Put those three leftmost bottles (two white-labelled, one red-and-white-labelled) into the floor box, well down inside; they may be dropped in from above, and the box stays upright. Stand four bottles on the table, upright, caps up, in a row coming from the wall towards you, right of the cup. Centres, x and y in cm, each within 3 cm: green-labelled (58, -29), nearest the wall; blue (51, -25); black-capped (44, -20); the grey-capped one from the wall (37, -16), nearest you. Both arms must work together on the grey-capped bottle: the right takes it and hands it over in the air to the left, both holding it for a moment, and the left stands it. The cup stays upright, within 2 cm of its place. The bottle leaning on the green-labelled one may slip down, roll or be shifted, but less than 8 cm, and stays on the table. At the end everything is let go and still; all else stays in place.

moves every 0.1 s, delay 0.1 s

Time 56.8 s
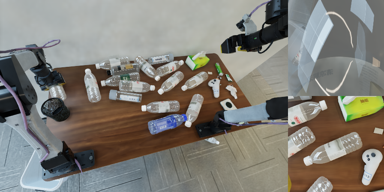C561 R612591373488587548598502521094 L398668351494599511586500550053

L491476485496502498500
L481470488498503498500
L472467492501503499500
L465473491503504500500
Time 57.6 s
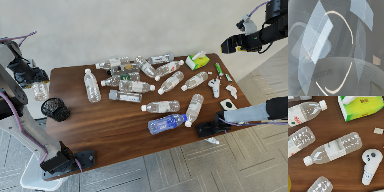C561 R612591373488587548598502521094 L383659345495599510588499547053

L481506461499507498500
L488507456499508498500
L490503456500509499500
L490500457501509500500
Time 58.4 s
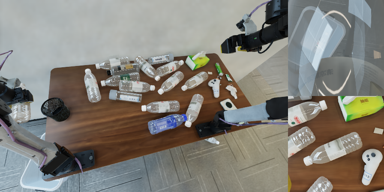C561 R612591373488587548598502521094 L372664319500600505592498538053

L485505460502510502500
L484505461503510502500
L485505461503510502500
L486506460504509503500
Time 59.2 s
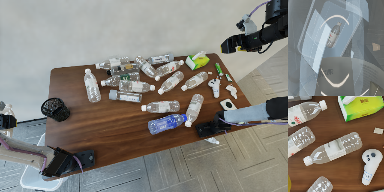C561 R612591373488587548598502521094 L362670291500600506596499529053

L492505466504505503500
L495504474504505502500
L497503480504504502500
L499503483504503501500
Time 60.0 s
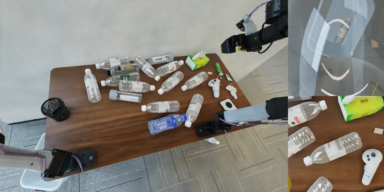C561 R612591373488587548598502521094 L356672275496600509596502526053

L505506493503501498500
L505507492503501498500
L505507491503500498500
L505508492502500498500
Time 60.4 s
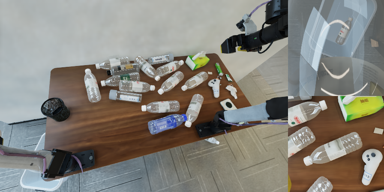C561 R612591373488587548598502521094 L355672273495599510596502526053

L506508495502501497527
L507508498502501497527
L508508498502501497517
L508507498502500497500
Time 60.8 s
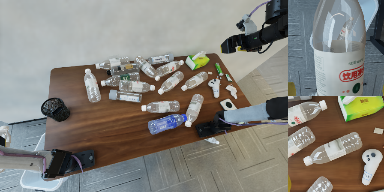C561 R612591373488587548598502521094 L354673272494599510597503526079

L508507498502500497500
L508507498502500497500
L507507499502500497500
L506505500
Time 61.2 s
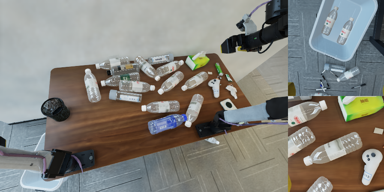C561 R612591373488587548598502521094 L355673271495599511597502526079

L503503501
L502501501
hold
hold
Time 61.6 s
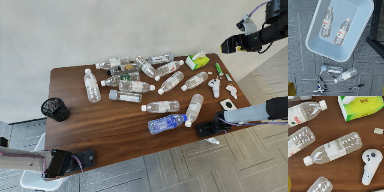C561 R612591373488587548598502521094 L356674271497599512597500526079

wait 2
L506497502500498499500
L512494504499497497500
L522486510498495495500
L529477515498493494500
L533468521498493495500
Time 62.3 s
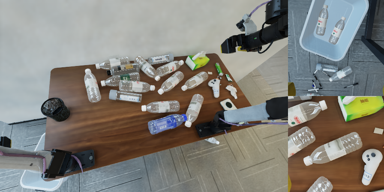C561 R612591373488587548598502521094 L360675272501599511596496528079

L534464521498493495500
L534464520497493495500
L535466519497493495500
L535466518497493495500
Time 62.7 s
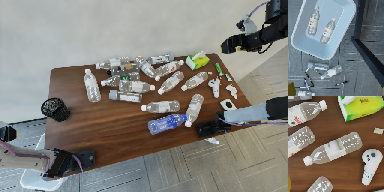C561 R612591373488587548598502521094 L369665280504599511595493530079

L534465517497493495500
L533465517498494496500
L531464518498494497500
L528462521499495499500
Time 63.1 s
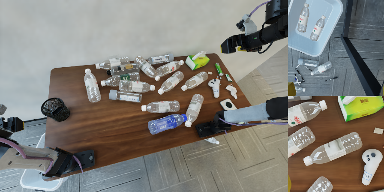C561 R612591373488587548598502521094 L379657286509599509594488533079

L526461523500495500500
L527462524502495501500
L528465524502495501500
L529468525503496501500
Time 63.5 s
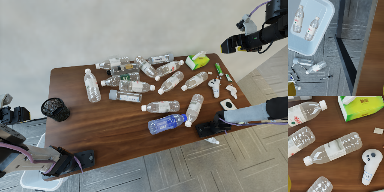C561 R612591373488587548598502521094 L388648294510599509593488533079

L529470527503496501500
L529474528504497501500
L530477529504497502500
L531480530505497502500
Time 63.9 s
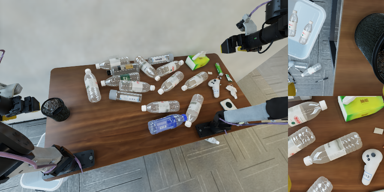C561 R612591373488587548598502521094 L397643303510599511594487532079

L531481530505497502500
L531483531505496502500
L530484532506496502500
L530484534507495502500
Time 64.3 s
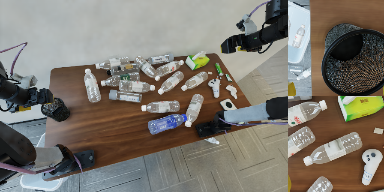C561 R612591373488587548598502521094 L409641312512599512595485529079

L529484535508495503500
L528484536508495502500
L528485537508494502500
L528488538508493501500
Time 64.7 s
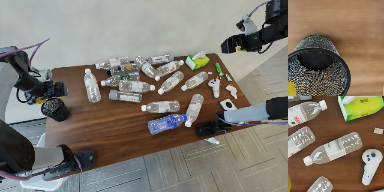C561 R612591373488587548598502521094 L421640320512598514595484527079

L528492538507493501500
L528497538507493500505
L528499538507492500505
L527502535507492500500
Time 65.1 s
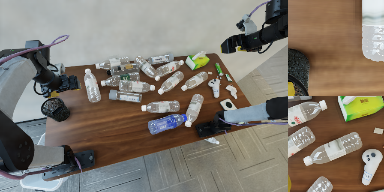C561 R612591373488587548598502521094 L432640329514598517594482528082

L524503531506493500500
L518502526505493501500
L514503521504494501500
L512503517503495502500
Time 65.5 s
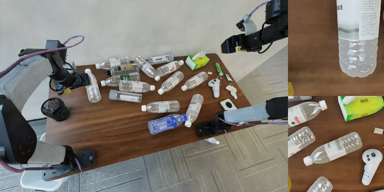C561 R612591373488587548598502521094 L441644336516597519593479530084

L510503514503496502500
L508502512503496502500
L505502510503497502500
L503502508502497503500
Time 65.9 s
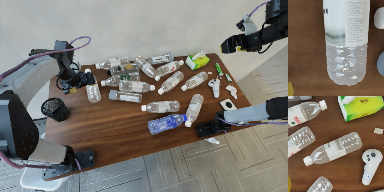C561 R612591373488587548598502521094 L445646339517597520592478532084

L504503507501498503500
L505505506501498503500
L505505506501498503500
L503503506501497503500
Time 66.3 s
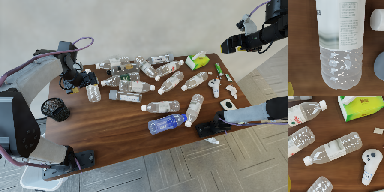C561 R612591373488587548598502521094 L447647340517597519592477532084

L500502505501497503500
L498500504501498503500
L498499504502498503500
L498499504502498503500
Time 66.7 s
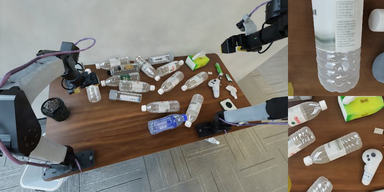C561 R612591373488587548598502521094 L448648340517597519592477533084

L498499503502498503500
L498499502501499503500
L498499501
L499499501
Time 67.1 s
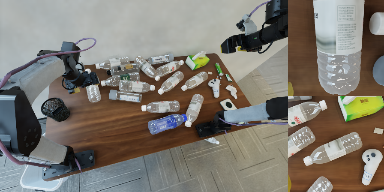C561 R612591373488587548598502521094 L447648341515597520592479534084

hold
hold
hold
hold
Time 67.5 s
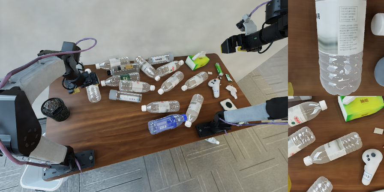C561 R612591373488587548598502521094 L447648341514597520592480534084

hold
L500498501
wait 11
L501504506503500500500
L502509512505499500500
L504520517506499499500
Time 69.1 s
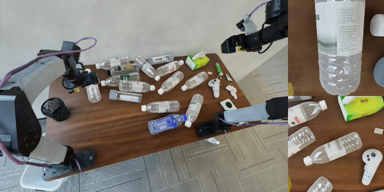C561 R612591373488587548598502521094 L447648342514597521592479534084

L506532518505500499500
L506531511
L506530506500500500500
L506526503
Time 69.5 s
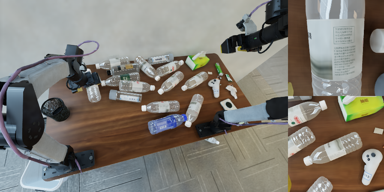C561 R612591373488587548598502521094 L448655346514596525592478533084

L506527500499500500500
L504525497
L503522497
L503519497498500500500
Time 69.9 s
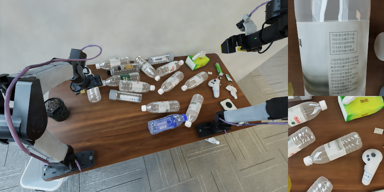C561 R612591373488587548598502521094 L449660347515596524592478533084

L503519496
L503519496497500500500
L503519494497500500500
L502515494
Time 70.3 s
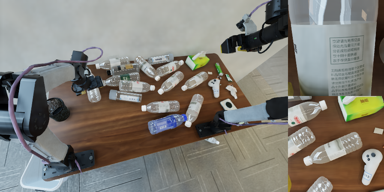C561 R612591373488587548598502521094 L450663347515596523592478533084

L502516494
L503516494
L503516494
L502514493497500500494
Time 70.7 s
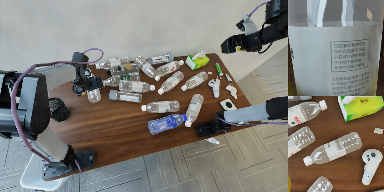C561 R612591373488587548598502521094 L450665347515596523592478533084

L502511494497500500494
L501509495498500500488
L501508495498500500490
L502508495498500500494
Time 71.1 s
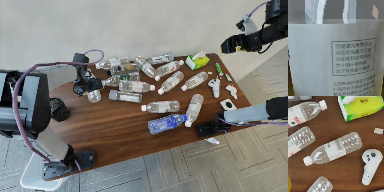C561 R612591373488587548598502521094 L450667347515596522592478533072

L501508495
L501506495
L500503497
L500501500500500500494
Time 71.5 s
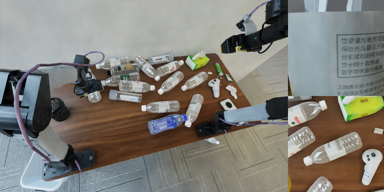C561 R612591373488587548598502521094 L450669345515597520592479533069

L500500501501500500494
L500500500500500500488
L500500500500500500488
L500500499500500500488
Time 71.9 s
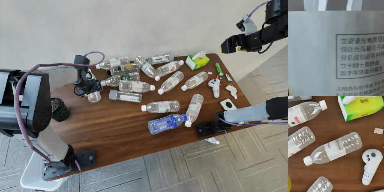C561 R612591373488587548598502521094 L450669346515597521592479533058

L500500499500500500489
L500500499500500500492
L500500499500500500494
L500500499500500500494
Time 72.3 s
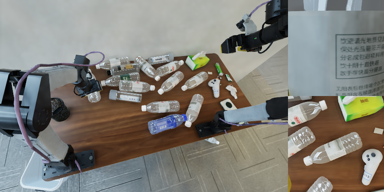C561 R612591373488587548598502521094 L450669346515597521592479533053

L500500499500500500504
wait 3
L499497494498500500500
L498495489497501500500
L494487479495501500500
L490479471494501500500
L487468469495501500500
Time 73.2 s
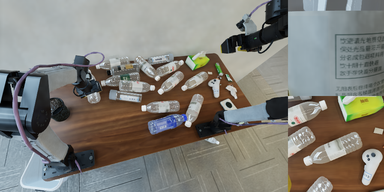C561 R612591373488587548598502521094 L450668343515597518592480534053

L484461474
L484457481501501499500
L484456484502501499500
L483455489503502499500
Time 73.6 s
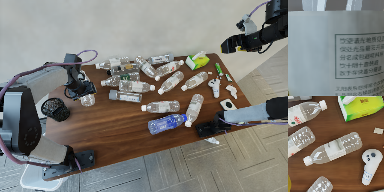C561 R612591373488587548598502521094 L446658334514598516592481536053

L482451494505502499500
L479451496506503499500
L477454493506503500500
L473460489505504500500
